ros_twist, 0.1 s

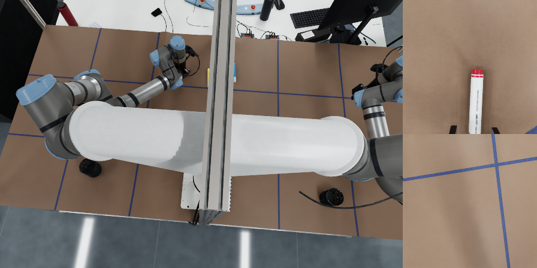R 435 -742 276, -8 11 -99, -17 -98 -9, 87. L 663 202 40, 0 0 -100, -57 -82 0, 43. Camera -243 18 1522, 33 2 -94, 7 -100 0

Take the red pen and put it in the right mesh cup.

right_twist: {linear: {x: 0.000, y: 0.000, z: 0.000}, angular: {x: 0.00, y: 0.00, z: 0.00}}
right_gripper: {position: 0.087}
left_twist: {linear: {x: 0.001, y: 0.001, z: -0.010}, angular: {x: 0.00, y: 0.00, z: 0.00}}
left_gripper: {position: 0.044}
